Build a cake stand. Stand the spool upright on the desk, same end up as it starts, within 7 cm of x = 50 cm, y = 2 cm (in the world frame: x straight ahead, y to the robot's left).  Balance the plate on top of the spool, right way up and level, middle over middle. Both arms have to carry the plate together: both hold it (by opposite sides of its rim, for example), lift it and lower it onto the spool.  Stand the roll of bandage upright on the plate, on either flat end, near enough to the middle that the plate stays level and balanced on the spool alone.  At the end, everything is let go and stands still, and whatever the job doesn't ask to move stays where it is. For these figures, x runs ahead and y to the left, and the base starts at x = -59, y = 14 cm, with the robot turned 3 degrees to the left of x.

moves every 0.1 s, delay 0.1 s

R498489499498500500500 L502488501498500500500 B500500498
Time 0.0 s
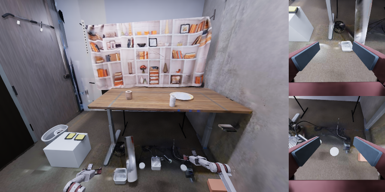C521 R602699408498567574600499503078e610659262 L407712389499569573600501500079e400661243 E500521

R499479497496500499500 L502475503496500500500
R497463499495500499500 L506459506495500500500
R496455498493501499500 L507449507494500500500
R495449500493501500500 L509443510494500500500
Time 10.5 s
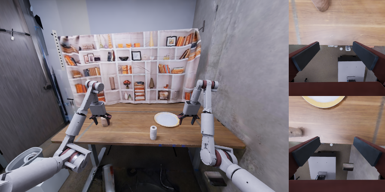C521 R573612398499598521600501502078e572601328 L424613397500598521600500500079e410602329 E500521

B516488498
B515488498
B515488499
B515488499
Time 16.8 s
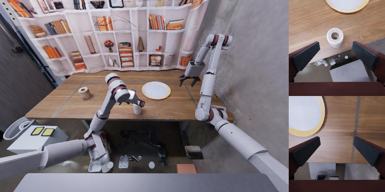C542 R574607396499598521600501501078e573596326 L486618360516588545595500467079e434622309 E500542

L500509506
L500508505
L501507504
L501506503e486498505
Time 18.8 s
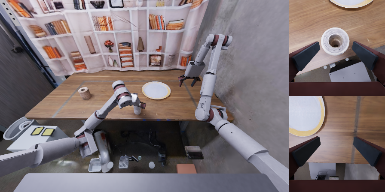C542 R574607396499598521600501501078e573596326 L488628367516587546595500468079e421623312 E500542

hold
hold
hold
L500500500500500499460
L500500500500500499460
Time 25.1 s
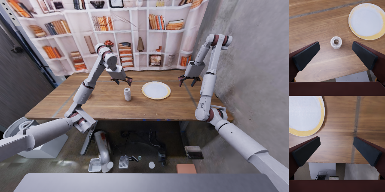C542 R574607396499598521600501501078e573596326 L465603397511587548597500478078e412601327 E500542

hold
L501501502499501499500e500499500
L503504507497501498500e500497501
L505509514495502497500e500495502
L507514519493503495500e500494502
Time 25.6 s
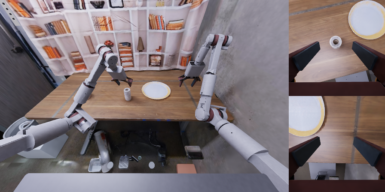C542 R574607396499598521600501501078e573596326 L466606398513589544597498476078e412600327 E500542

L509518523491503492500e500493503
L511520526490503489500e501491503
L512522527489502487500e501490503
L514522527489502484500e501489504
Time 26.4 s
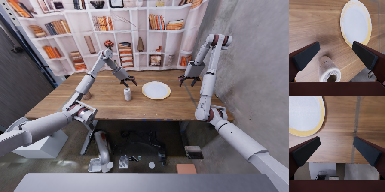C542 R574607396499598521600501501078e573596326 L477623420552584517585452477078e412593330 E500542

L516511520492496480500e502489503
L515509517494495481500e502491502
L512507515495494483500e501495501
L510506512495495487500e501494501
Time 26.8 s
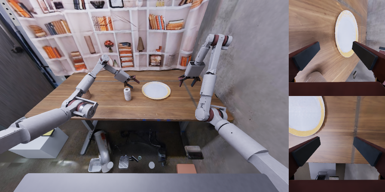C542 R574607396499598521600501501078e573596326 L484628428574566514568427488078e413588331 E500542

L507504508496496491500e501494501
L504501505498497494500e500499500
L501501502e500501499
hold
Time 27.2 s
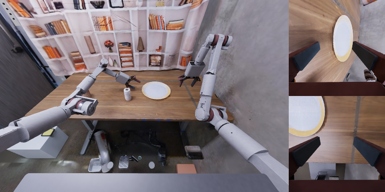C542 R574607396499598521600501501078e573596326 L487629431580558515559419495078e413586332 E500542

hold
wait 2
R500502502e501501500
R498509508500499504500e505504499
R495517514501497508500e510507499
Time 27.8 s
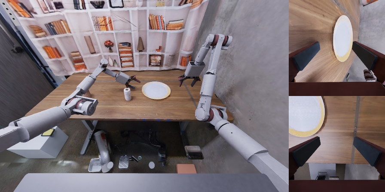C542 R574607397499598521600501501078e573596326 L487629431581557515559419495078e413586332 E500542

R493525518501497512500e514511497
R490530521501497515500e518513497
R488531523501498519500e521515496
R487530522501500522500e523516494
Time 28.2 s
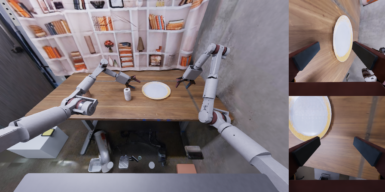C542 R569618406478595523598521507078e580601325 L487629431581557515559419495078e413586332 E500542

R487526522501502524500e525518493
R490520521501505526500e525517492
R494514520501507526500e524517491
R498508518501507524500e522515491
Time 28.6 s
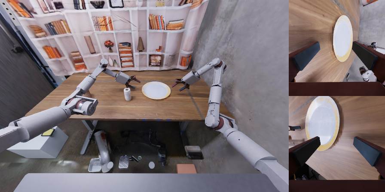C542 R563627416446580527583555504078e589608322 L487629431581557515559419495078e413586332 E500542

R503504516500508522500e520512491
R506500514500508519500e517510492
R508499511500506514500e513507494
R506499506500503509500e508503497
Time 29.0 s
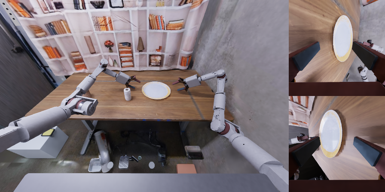C542 R563628422429561534564576498078e596613319 L487629431581557515559419495078e413586332 E500542

R503500502500501503500e503501499
hold
hold
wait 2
R498504502499500500460 L503503501500500501460
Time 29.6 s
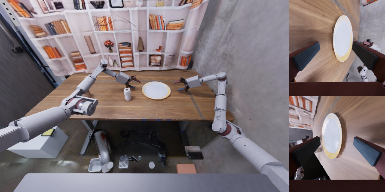C542 R565627424425556536558581496078e598614318 L487629431581557515559419495078e414586332 E500542

R497508503499500501460 L506506501500500501460
R496509503500500501460 L506506501500500500460
R497509503500500500474 L505505502501500500476
R497508503500500500490 L505505502500500500491
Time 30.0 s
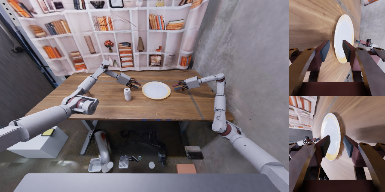C542 R564630425425555536558581495031e598614318 L489632432580558515559419495031e415585332 E500542

R498504502 L504504500
R496503501 L504501500e497499501
R495504501 L504503500
R496504500 L503505499
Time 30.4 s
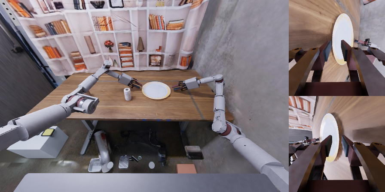C542 R563632426425555536558582495025e598614318 L492633432581557515558419494026e415583333 E500542

R495503500 L504503500
R495503500 L504502500
R496503500 L503502500
R497502500 L502501500
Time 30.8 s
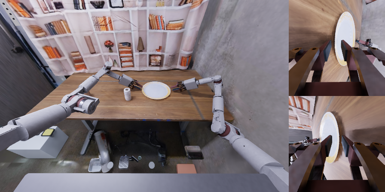C542 R561634426425555536557582495025e597615318 L492635432580558515559419495026e416582333 E500542

R497501500 L503501499e497503500
R497502500 L503502500e497503500
R497503500 L502504500
R497504500 L502504500
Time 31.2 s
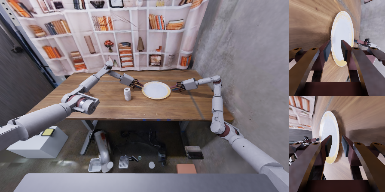C542 R560634426425555536557582495025e597615317 L494634432581557515559419494026e416582333 E500542

R496503500 L503502499
R496503501 L503503499
R497503500 L503503500
R497503500 L503503500e500494501
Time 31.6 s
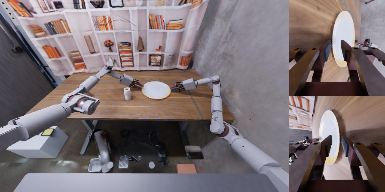C541 R561632427424555536557582495025e598613318 L497632432580557516559419495026e418579333 E500542

R497503500 L503503500
hold
hold
hold
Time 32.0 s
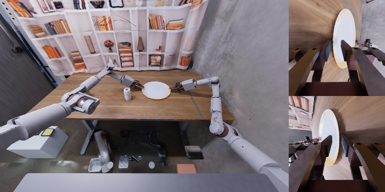C542 R558636427425555536557582495025e595616317 L496637431581557515559419495026e416581333 E500542

hold
R499500500500500500475 L500499500500500500475e499504499
R500499500500500500475 L500499500500500500475e499504499
R500501500500500500486 L500501500501500500486
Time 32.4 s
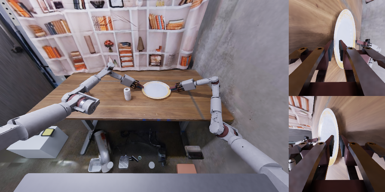C542 R558636427425555536557582495009e595616317 L496636432580557516559419495009e416581333 E500542

hold
Le501496500
Le501494501
R500498500 L500497500
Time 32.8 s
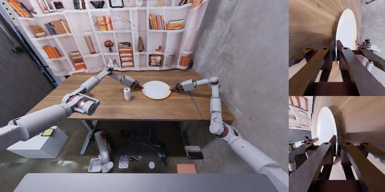C542 R558637427425555536558582494003e595616317 L496637432581557516558419495004e416582333 E500542

hold
hold
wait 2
R499494500 L499494499
R498488499 L497489499
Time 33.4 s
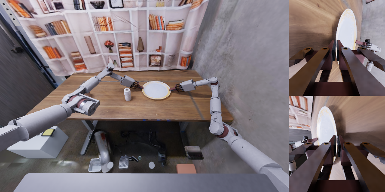C542 R558638426425555536557582494003e595616317 L496637432580557516559419495004e415583333 E500542

R491482496 L491483496e488513497
R485478494 L486479494
R475469490 L477471490
R469461487 L469462487
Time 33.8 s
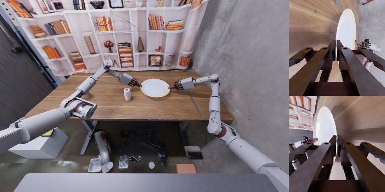C542 R552630422424555535557582494003e591616315 L490629427580557517559419495004e410590328 E500542

R465458486 L466459486
R465457486 L466459487
R475472490 L475473491
R484487494 L485488495
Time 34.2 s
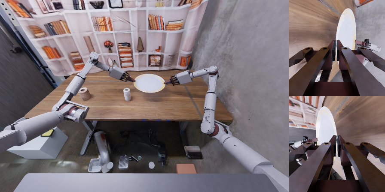C542 R539614417424555535557582495003e583615316 L477612421580557517559419495004e399594326 E500542

R488493495 L488494495
R488493495 L488493495
R492495497 L493495498
R491498496 L492498497
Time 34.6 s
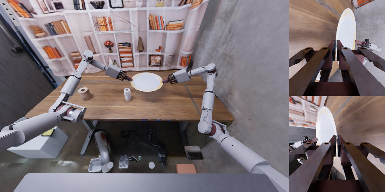C542 R534611415424555535557582495003e579614316 L473609419580557517559419495004e396595325 E500542

R489499495e499505496 L488500495
R486500494e499505496 L487500495
R487501494 L487499495
R487500494 L487499494
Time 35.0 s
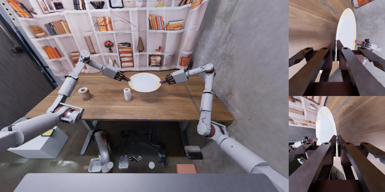C542 R530610412425556535557582494003e578616314 L468609417580557517559419495004e393597324 E500542

R486499494 L487500494
R486499494 L487500495
R487500494 L488499495
R487500494 L488500495
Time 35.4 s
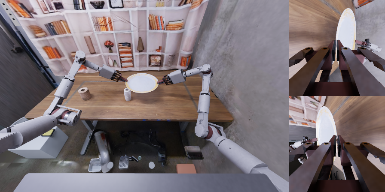C542 R524610410425556535558582495003e575617313 L462609414580557517559419494004e389599322 E500542

R487500494e501505496 L487500495
R486500494e502505496 L487500495
R487501494 L487500495
R487500494 L487500494
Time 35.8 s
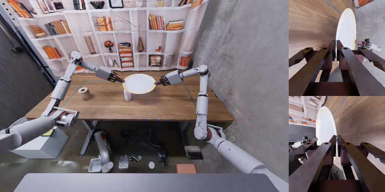C542 R519610408425556535558582494003e574619311 L457609412580557517559419494004e386601320 E500542

R486500494 L487500494
R486500494 L487499495
R487500494e502504497 L488499495
R487499494e504504498 L487500495
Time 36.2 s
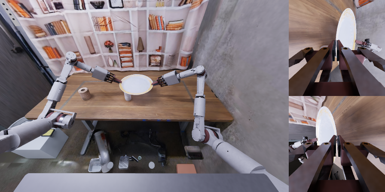C542 R514610405425556535558582494003e571620310 L452609410580557517559419494004e383602319 E500542

R488501494 L487500495
R487501494 L487500495
R487500494 L487500494
R487499494 L487500495
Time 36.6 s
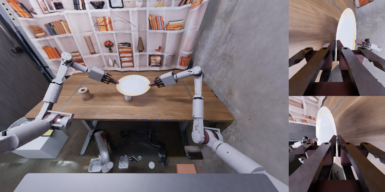C542 R509610403425556535558582494003e571622308 L447609407580557517559419494004e379604317 E500542

R487500494e503503498 L488499495
R488500494e506503499 L489499496
R491501495 L490500496
R492500496 L491500497
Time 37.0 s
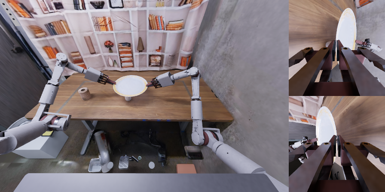C542 R503610401425556535558582494003e570623307 L442609405580557517559419494004e376605315 E500542

R492501497 L492501497
R492501497 L493501497
R493502497e507502500 L494502497
R494501497e510502501 L495501498
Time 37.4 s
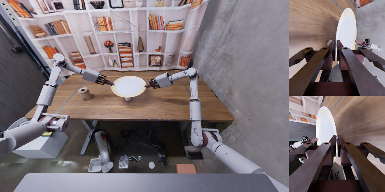C542 R501611399425556535558582494003e569623306 L439610404580557517559419494004e374606314 E500542

R496503497 L495501498
R496502498 L495501498
R496501498 L496501498
R497500499 L497501499
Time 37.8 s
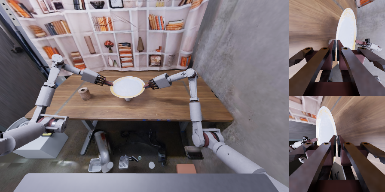C542 R499612398425556535558582494003e572625306 L437611403580557517559419494004e373606313 E500542

R498502499e508501501 L498502500
R499503499e510502501 L499503500
R500504500 L500503500
R499504500 L499503500
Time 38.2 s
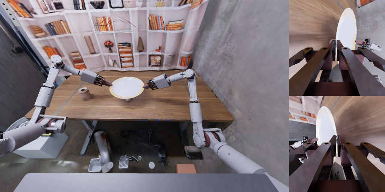C542 R497612398425556535558582495003e573625306 L435611402580557517559419494004e373607312 E500542

R499504499 L499503500
R499504499 L499504500
R499504500 L500504499
R499504500e507501500 L500503499
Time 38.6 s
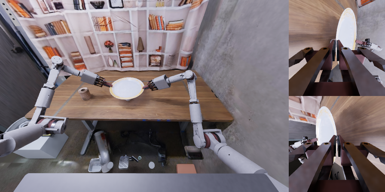C542 R497614398425556535558582495003e573626305 L435613402580557517559419494004e372608312 E500542

R499504499e508501501 L499503500
R500503500 L499503500
hold
Le505500502
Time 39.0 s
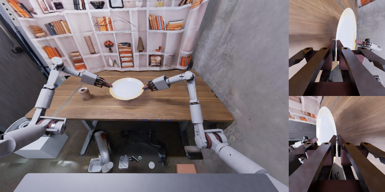C542 R497614398424555535557582495003e575627305 L435614402580557517559419494004e372608311 E500542

Le505500502
hold
hold
hold
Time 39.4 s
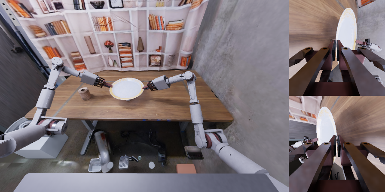C542 R497614398424555535557582495003e575627305 L435614402580557517559419494004e373609312 E500542

R500500499500500500540 L500499500499500500540
R500500500500500500540 L500499500499500500540
R500500500500500500540 L500499500500500500540
R500499500500500500540 L500499500500500500540
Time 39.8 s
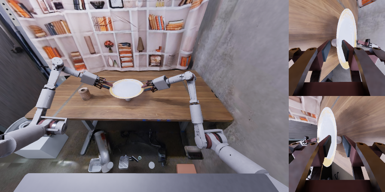C542 R497615398424555535557582495030e575627305 L434615402580557517559419495030e373609312 E500542

R500499500500500500534 L500499500500500500534
R500499500500500500522 L500499500500500500522
R500499500500500500509 L500499500500500500508
hold
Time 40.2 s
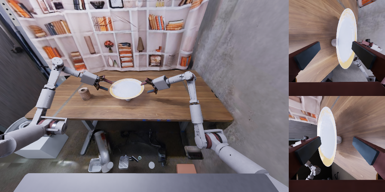C542 R497615398424555535557582495076e575627305 L434615402580557517559419495077e373608312 E500542

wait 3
R507492499 L494492501
R514485499 L487485501
R521474499 L478473502
R527464498 L472465503
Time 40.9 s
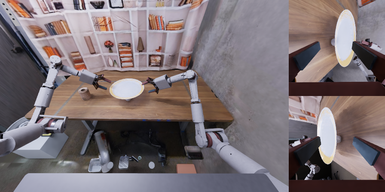C542 R500612397425556534558581495076e577625307 L432611402580558516559419495078e372606313 E500542

R528463499 L473463504
R526467500 L475466504
R514481501 L486481502
R504493501 L496494501
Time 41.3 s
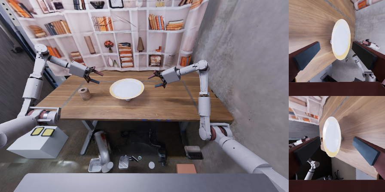C542 R510598396425556535558581496076e581620312 L421598403580558516559419495078e367596316 E500542

hold
hold
hold
L496504500503500502500e500502498
L485516500509501508500e498512494
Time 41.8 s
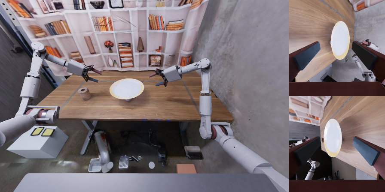C542 R511597396425555535558582496076e582619313 L420597403580558517559420494078e366595315 E500542

L469529498516502516500e496522487
L454537496521503523500e495531480
L443538493524504527500e494536475
L437533489524503530500e494538471
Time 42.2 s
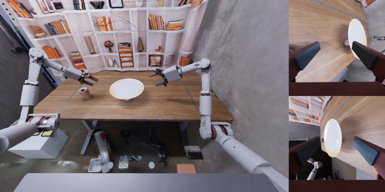C542 R511597396425555535558582496076e582619313 L405609402563571531578444473078e365605309 E500542

L435524484521502531500e494535469
L440515481517502528500e494529472
L452508482512501522500e495522477
L471504488506500513500e497512486
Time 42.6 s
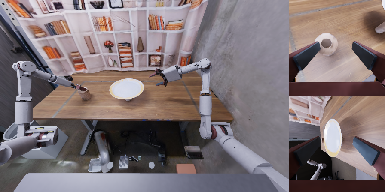C542 R511597396425555535558582496076e582619313 L379618396531580552591491459078e363618298 E500542

L490501495502500505500e499504495
hold
hold
hold
